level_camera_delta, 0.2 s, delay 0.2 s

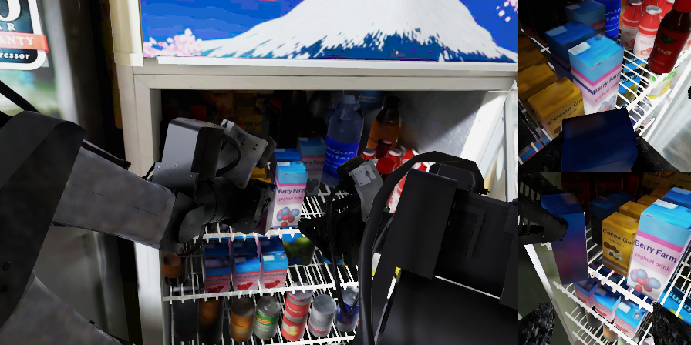R 123 422 525, -70 34 63, 67 1 74, 62. L 32 403 551, 54 40 74, 81 -2 -59, 39. Camera 529, 5 55 83, 100 -8 0

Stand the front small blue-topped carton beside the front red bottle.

R484498499501494501499 L522493498501519500494
